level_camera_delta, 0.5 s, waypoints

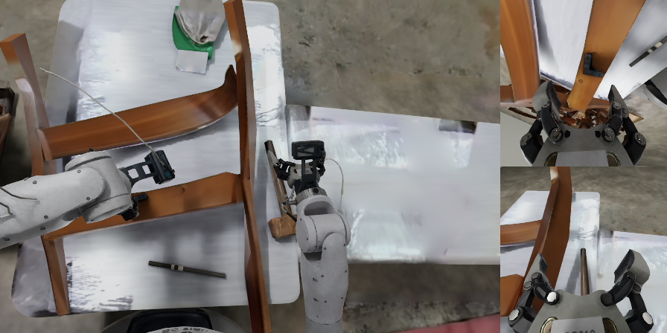R 257 805 400, -14 29 95, 99 0 14, 126. L -137 824 256, 3 97 25, 49 20 -85, 92. Camera 1002, 16 91 39, 98 -18 0

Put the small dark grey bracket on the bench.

L511510483493510508496
